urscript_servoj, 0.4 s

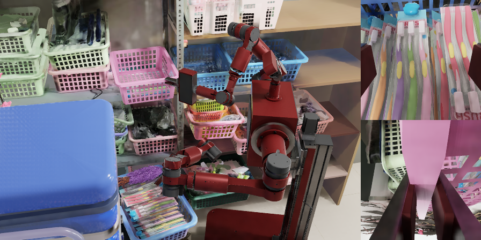R joints 51 118 130 99 71 -85 55, 484 -114 1123, 91 -42 0, -1 0 -100, 11. L joints -1 90 24 -114 -56 109 -149, 470 209 735, 62 41 -67, 55 -84 -1, 68. Camera 191 1491 2012, 12 -82 -56, -99 -14 0
servoj([0.8969, 2.0571, 2.2630, 1.7366, 1.2465, -1.4795, 0.9582]) # right
rq_move(225) # right
servoj([-0.0195, 1.5702, 0.4253, -1.9855, -0.9823, 1.8993, -2.5955]) # left
rq_move(65) # left

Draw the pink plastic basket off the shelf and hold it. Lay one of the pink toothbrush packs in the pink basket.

servoj([0.9004, 2.0426, 2.2552, 1.7504, 1.2360, -1.4732, 0.9589]) # right
rq_move(255) # right
servoj([0.0303, 1.5744, 0.4033, -1.9569, -0.9660, 1.9342, -2.5921]) # left
rq_move(60) # left
